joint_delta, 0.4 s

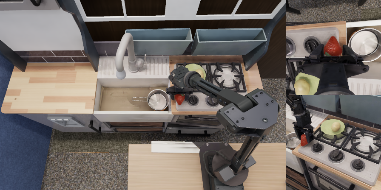R joints 29 19 22 -3 57 34, 258 131 25, -13 -14 -98, 7 99 -15, 43. Camera 0 249 700, 36 4 -93, 1 -100 -3

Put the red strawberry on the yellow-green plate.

R492486487498523491483
